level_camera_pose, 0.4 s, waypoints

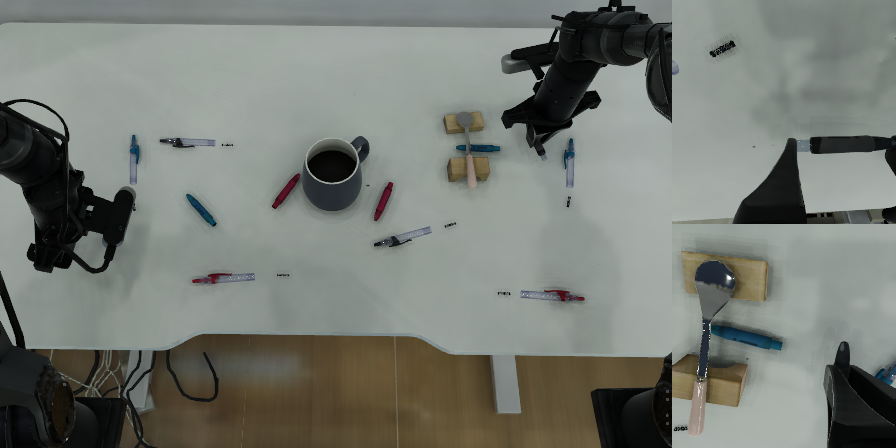R 315 781 513, 0 100 -1, 97 0 26, 10. L -385 778 336, -27 96 2, -12 -1 -99, 70. Camera 826, 0 91 42, 100 0 0
R579695378500600499597500526010 L404695334473596502488499401070

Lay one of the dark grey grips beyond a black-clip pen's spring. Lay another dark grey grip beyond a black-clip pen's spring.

R577695375500600499600500499001 L412694339471596502508504400059
